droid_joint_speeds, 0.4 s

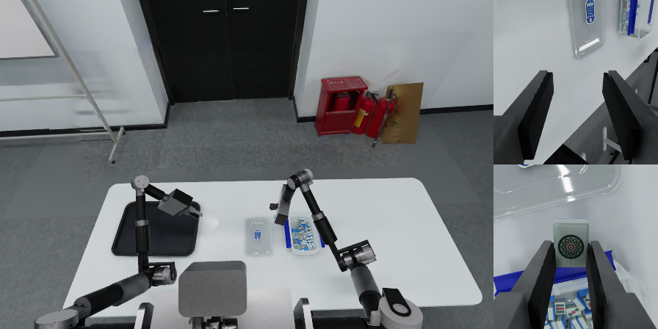R joints 143 -81 -116 -78 37 118 -44, 516 -199 145, 3 11 -99, 97 -26 0, 15. L joints -121 -105 87 -93 -41 122 -19, 508 167 200, -16 -74 -66, -11 -65 75, 27. Camera -62 -64 1258, 63 0 -78, -2 -100 -2

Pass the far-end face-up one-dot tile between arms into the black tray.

[-0.06, -0.27, 0.05, -0.06, 0.01, -0.15, 0.19, 0.89, -0.01, -0.08, 0.09, 0.41, -0.42, -0.46, 0.10, 0.68]
